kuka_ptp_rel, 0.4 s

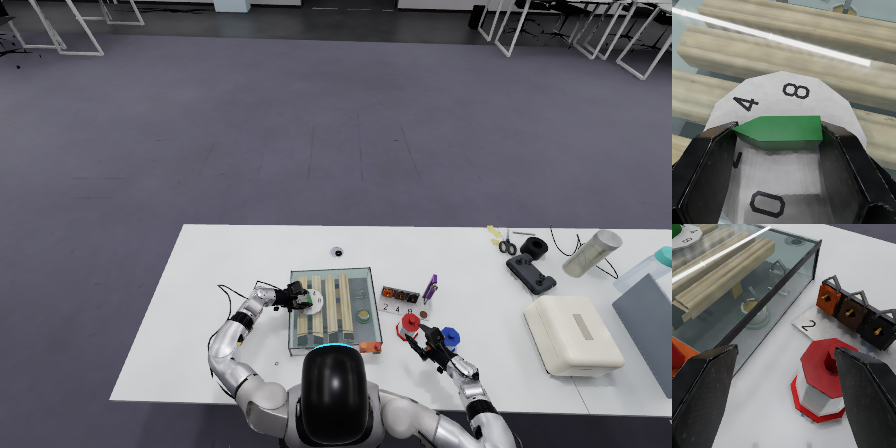R joints 76 -74 -40 -26 70 -10 29, 213 -244 154, 78 48 -40, 52 -85 0, 49. L joints -60 56 -67 22 -55 9 -49, 353 76 97, 24 -78 -58, -96 -29 0, 41. Camera -108 13 1027, 65 -3 -76, -3 -100 2

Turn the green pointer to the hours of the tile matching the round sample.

R: GRIP(50.4)
L: PTP_REL {A1 -4.35, A2 -12.62, A3 -0.34, A4 27.80, A5 4.71, A6 -14.82, A7 -21.51}
L: GRIP(0.0)
